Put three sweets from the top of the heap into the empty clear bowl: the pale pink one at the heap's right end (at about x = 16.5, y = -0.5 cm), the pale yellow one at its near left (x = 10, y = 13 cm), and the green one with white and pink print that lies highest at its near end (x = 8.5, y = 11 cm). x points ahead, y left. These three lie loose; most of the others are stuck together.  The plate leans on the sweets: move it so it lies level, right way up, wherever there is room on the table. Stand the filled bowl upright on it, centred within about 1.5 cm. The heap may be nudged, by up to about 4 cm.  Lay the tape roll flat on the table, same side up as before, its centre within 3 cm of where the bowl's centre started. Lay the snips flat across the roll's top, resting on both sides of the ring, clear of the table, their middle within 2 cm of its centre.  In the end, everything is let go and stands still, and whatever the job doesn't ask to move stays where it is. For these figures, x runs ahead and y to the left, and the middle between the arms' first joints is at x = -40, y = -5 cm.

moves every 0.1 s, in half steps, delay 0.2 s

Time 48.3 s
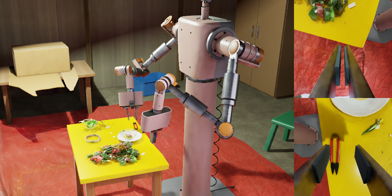C520 R480717728507594467402501482039e494670828 L507695612489598517584500555004e583662575

hold
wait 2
R494520498499502502500
R493540495499504502500
R496540499
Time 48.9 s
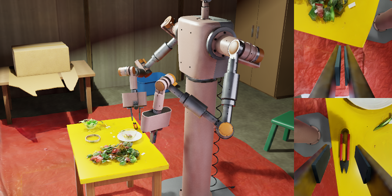C520 R482719730506594466402500482039e498672831 L507695612489598517584500555004e583662575

R500534500
R500526500
R502522501
R500512500500500500495
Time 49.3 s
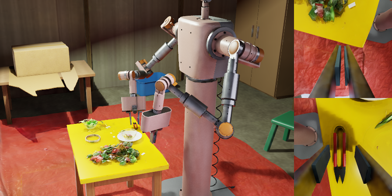C520 R481726729505594466401500484039e500673832 L507695612489598517584500555004e583662575

R502506501500500500495
R501502498500500500492
R500502500500500500492
R500500500500500500492
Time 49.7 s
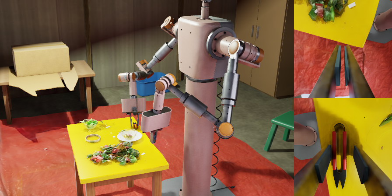C520 R481728729505594466401500484032e501673832 L507695612489598517584500555004e583662575

R500500500500500500492
R500500500500500500492
R500500500500500500492
R502500501500500500492
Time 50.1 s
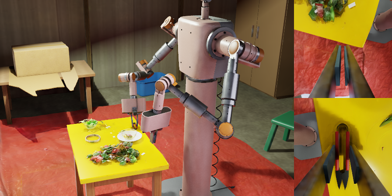C520 R481728729505594466401500484021e501673832 L507695612489598517584500555004e583662575

R500500500500500500495
R500482500500500500506
R500464500
R492432493
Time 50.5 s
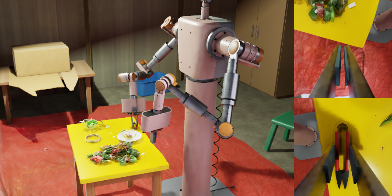C520 R482728729505594466401500484021e501673831 L507695612489598517584500555004e583662575

R481406487
R445432458
R416470433
R406492425
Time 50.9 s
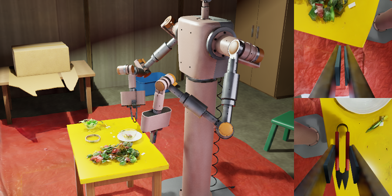C520 R479715727506594467401500484021e495670827 L507695612489598517584500555004e583662575

R407500423
R408504426
R406502425
R406506425e470462402
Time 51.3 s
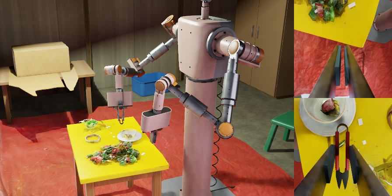C520 R459713712505594466401500484021e485665810 L507695612489598517584500555004e583662575

R409508424e477456395
R411514424
R408520426
R425520438
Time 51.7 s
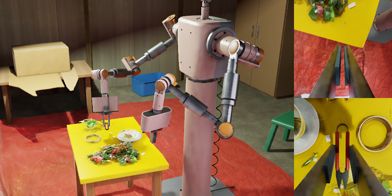C520 R440715697505594466401500484021e479656791 L507695612489598517584500555004e583662575

R442516449
R471508474
R495500492
hold
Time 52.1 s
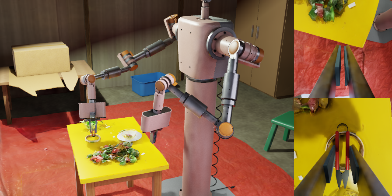C520 R425719685505594466401499484021e476643773 L507695612489598517584500555004e583662575

hold
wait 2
R500516500
R501532498503500499500
R501530498
